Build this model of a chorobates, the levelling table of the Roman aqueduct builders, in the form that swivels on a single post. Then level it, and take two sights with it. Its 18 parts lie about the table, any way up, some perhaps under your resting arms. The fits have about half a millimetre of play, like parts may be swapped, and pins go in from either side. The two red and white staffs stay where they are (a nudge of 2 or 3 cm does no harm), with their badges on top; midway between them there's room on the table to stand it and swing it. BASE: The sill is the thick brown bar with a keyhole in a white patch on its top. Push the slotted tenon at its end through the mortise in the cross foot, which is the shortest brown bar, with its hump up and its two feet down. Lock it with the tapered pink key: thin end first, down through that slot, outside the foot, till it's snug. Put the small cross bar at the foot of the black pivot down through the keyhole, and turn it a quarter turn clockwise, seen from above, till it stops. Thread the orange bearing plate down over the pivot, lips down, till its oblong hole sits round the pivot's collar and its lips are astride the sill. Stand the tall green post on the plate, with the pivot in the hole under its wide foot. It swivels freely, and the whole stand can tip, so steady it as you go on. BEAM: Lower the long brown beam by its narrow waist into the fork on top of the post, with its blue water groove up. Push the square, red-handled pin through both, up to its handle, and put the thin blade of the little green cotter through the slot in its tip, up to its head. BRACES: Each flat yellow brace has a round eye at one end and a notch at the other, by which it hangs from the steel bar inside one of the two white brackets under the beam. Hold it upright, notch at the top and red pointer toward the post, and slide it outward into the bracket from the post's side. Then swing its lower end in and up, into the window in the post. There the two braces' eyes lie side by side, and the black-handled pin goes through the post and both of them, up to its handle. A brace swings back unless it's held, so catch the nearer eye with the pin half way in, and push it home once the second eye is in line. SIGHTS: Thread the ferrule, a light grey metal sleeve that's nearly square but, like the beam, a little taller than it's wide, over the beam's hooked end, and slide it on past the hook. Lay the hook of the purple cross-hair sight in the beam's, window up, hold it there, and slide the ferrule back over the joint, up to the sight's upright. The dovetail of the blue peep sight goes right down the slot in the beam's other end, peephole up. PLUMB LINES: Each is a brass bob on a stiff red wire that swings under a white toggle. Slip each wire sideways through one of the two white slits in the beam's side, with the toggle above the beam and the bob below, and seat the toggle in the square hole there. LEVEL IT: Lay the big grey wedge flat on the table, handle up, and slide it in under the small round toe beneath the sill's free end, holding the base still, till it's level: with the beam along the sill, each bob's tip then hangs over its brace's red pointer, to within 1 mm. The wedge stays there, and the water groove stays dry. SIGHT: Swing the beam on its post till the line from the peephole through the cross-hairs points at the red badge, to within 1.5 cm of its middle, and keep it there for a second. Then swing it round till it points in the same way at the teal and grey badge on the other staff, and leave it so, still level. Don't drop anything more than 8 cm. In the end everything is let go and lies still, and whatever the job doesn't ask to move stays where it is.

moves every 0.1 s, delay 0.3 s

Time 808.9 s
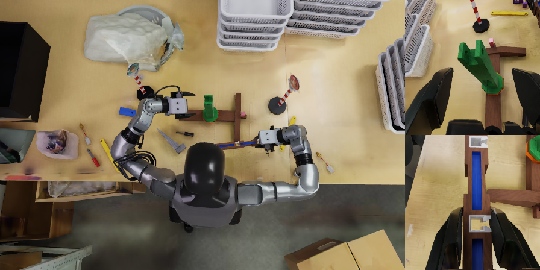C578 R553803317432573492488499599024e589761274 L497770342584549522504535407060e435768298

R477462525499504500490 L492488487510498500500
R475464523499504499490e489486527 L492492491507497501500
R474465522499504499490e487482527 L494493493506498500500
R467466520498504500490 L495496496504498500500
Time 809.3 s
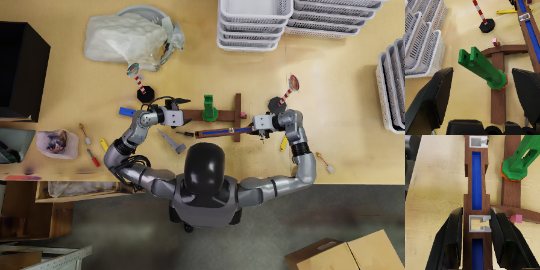C578 R546789327432573493490500599024e586759283 L494764335582548531505548413060e431765291

R461466520498505501490 L496498498
R459470521499506500490 L497499501
R460474523500507499490 L498501502
R464481526501506499490 L498503502
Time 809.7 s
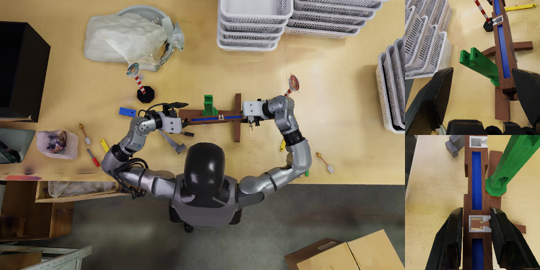C578 R535777334433574495493500600024e581754293 L492762332581546536505555417060e429766288

R468486528501506499490e468481521 L498503502
R476490528501506499490e471482516 L498503502
R480491526501504499490 L498503502
R486499518 L498503502
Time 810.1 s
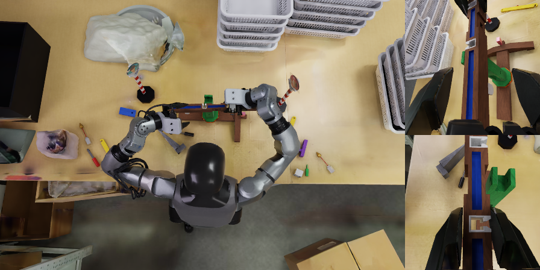C578 R521769342433575498498501600024e570749304 L492761331581546536505556417060e429766287

R493502513 L498502502
R498504506503501500490 L498502502
R497504502503499501490 L498502502
R497502500503499501490 L499501502
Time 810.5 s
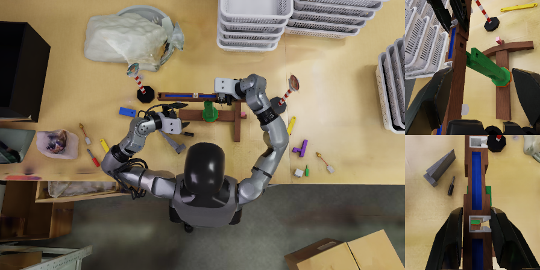C578 R514769350434575500503503600024e562746309 L492762331581546536505556417060e429766287

R496498500503499501490e502494497 L499501502
R496494501504499501490e501492497 L499501502
R496493500503498501490 L498502502
R495493499502498501490 L498502502
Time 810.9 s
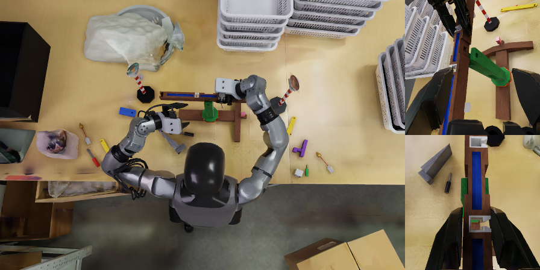C578 R515773351435576501505503600024e562747309 L492762331581546536505556417060e429766287

R495491500503498502490 L498502502
R495491500503498502490 L499501502
R496491501503499502490 L499501502
R496491501503499501490 L499501502
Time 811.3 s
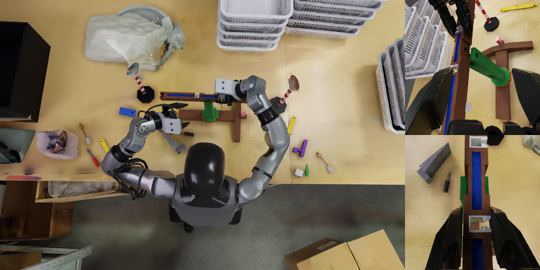C578 R515774351435576501505502600024e563746308 L492762331581546536505556417060e429766287

R496491501502499501490 L498502502
R496491500 L498502502
R496491500502498501490 L498501502
R495491500503498501490 L499501502
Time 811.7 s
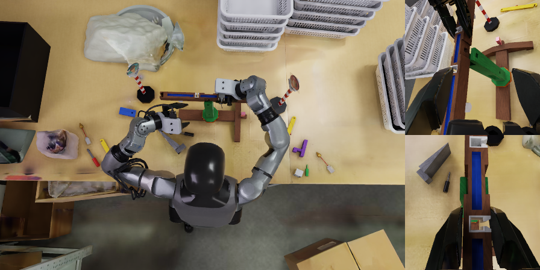C578 R515774351435576502505502600024e563746308 L492762331581546536505556417060e429766287

R495491500503498501490 L499501502
R495491500503498501490 L499501502
R495491500503498501490 L499501502
R495491500503498501490 L498502502
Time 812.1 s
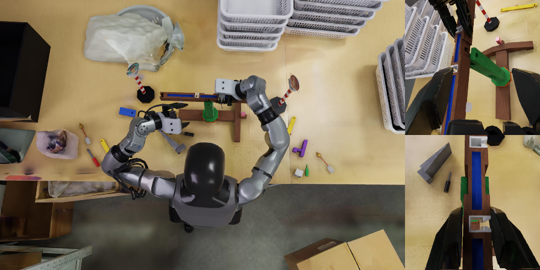C578 R515774351435576501505503600024e563746308 L492762331581546536505556417060e429766287

R495491501503498501490 L498502503
R495491501503499501490 L498502502
R495491500503498501490 L499501502
R495491500503498501490 L499501502
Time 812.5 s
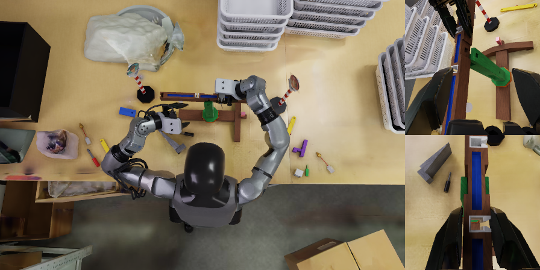C578 R515774351435576501505503600024e563746308 L492762331581546536505556417060e429766287

R495491500503498501490 L499501502
R495491501503499501490 L498501502
R495491501503499501490 L498501502
R495491500503498501490 L498501502
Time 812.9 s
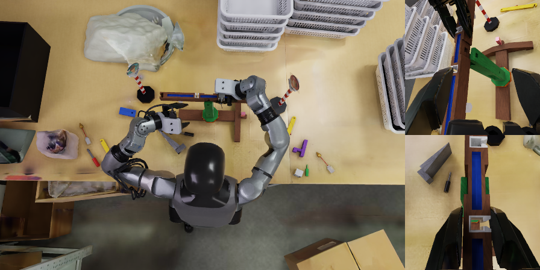C578 R515774351435576501505503600024e563746308 L492762331581546536505556417060e429766287

R495491500503498501490 L499501502
R495491500503498501490 L499501502
R495491500503498501490
R495491500503498501490
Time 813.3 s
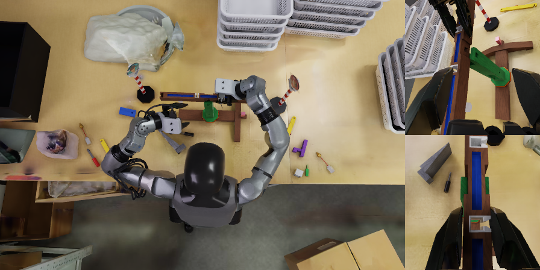C578 R515774351435576501505503600024e563746308 L492762331581546536506555417060e429766287

R495491500503498501490
R496493500503499501490
R497495500
R498496500
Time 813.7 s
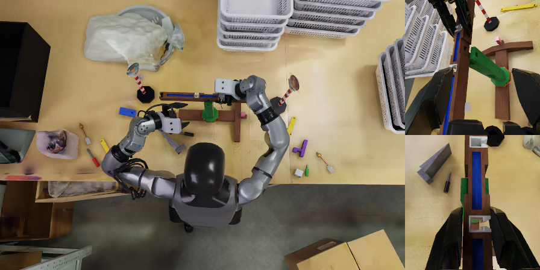C578 R515773351435576501504502600024e563746308 L492762332581546536506555417060e429766287

R500497501
R500497501
R500497501
R499497500
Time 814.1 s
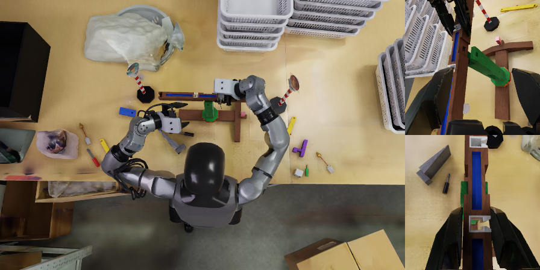C578 R514773351435576502504500600024e562746308 L492762332581546536506555416060e429766287

R499497500
R499497500
R500497500
R499497500
R499497500
R500497501
R500499500
R500500500500500501490
R500502500
R500503500499501502490
R499502500
hold
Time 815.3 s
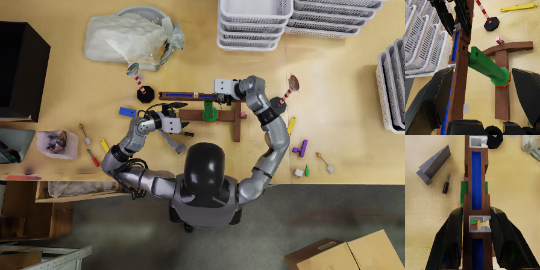C578 R514773351435576502504500600024e563746308 L492762332581546536506554416060e429766287

hold
hold
hold
hold
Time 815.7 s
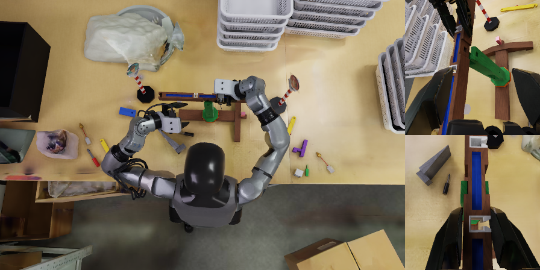C578 R514774351434575502504501600024e563746308 L492762332581546536506554416060e429766287

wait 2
R501502500
R501503500
R501504500
R500504500
R500504500
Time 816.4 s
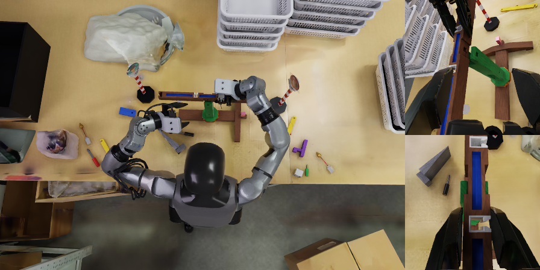C578 R514774351434575502505501600024e563747308 L492762332581546536506554416060e429766287

R499503500
R499502500
hold
hold
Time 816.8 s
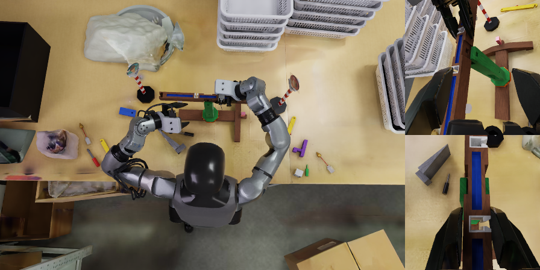C578 R515775351434575502505502600024e564747308 L492762332581546536506554416060e429766287

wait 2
R500502499
R500503499
R500504500
R500503500
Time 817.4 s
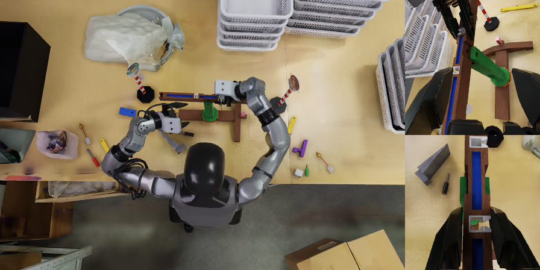C578 R514776351434575502505501600024e564748308 L492762332581546536506554416060e429766287

R500504500
R500504500
R500504500
R500504500
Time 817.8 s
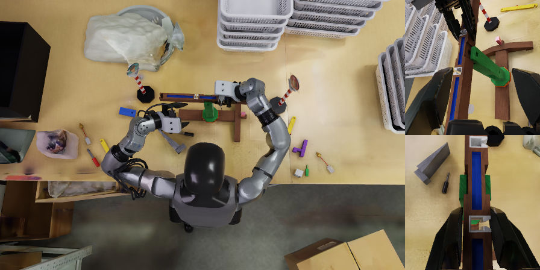C578 R515777351434575502505501600024e564749308 L492762332581546536506554416060e429766287

R500502500
R500502500
R500503500
R500504500e501496499
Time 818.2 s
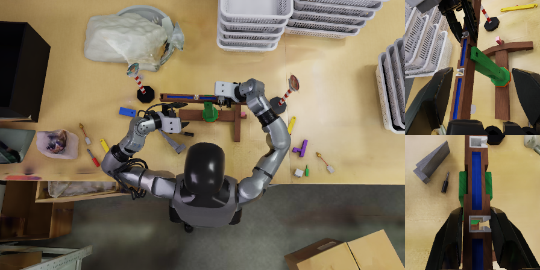C578 R515779351434575502505501600024e564749308 L492762332581546536506554416060e429766287

R500504500e501496499
R501503499
R500502499
hold
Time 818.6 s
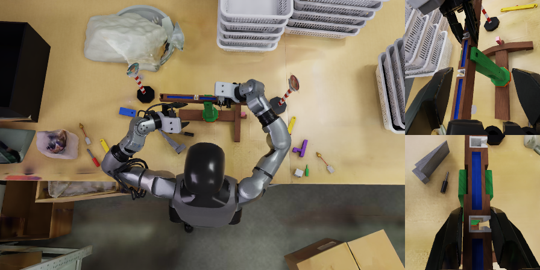C578 R515780351434575503505501600024e565750308 L492762332581546536506554416060e429766287

hold
hold
L494504496500501503500
L489508493500502505500
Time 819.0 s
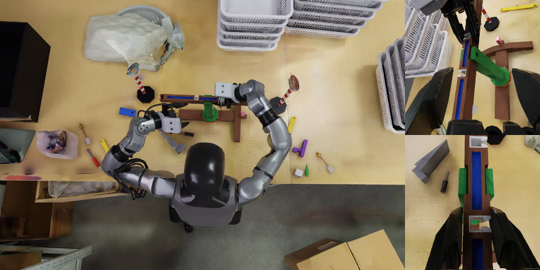C578 R515780351433575502505501600024e565749307 L492762332581546536506554416060e429766287

L480514488501504510500
L475517484503506513500
L469519482504507516500
L467518482505507517500
L469518484504506516500
